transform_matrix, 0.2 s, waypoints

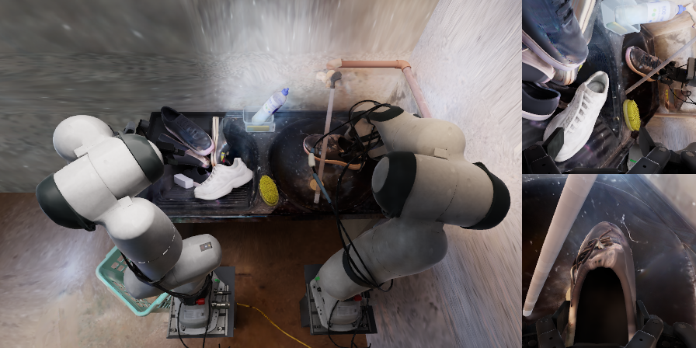R 497 -333 55, 39 35 -85, 79 -60 12, 80. L 419 313 121, 7 -86 -51, -14 -51 85, 89. Camera -184 17 1000, 51 0 -86, -2 -100 -1
right matrix: 0.466 0.794 0.390 0.497 0.723 -0.596 0.349 -0.333 0.509 0.119 -0.852 0.055; gripper: 0.080
left matrix: 0.988 -0.138 0.070 0.419 -0.011 -0.512 -0.859 0.313 0.154 0.848 -0.508 0.121; gripper: 0.089

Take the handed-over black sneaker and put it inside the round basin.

right matrix: 0.465 0.812 0.352 0.489 0.756 -0.571 0.320 -0.344 0.461 0.118 -0.880 -0.030; gripper: 0.039
left matrix: 0.831 -0.554 0.055 0.406 -0.312 -0.545 -0.778 0.299 0.460 0.629 -0.626 0.081
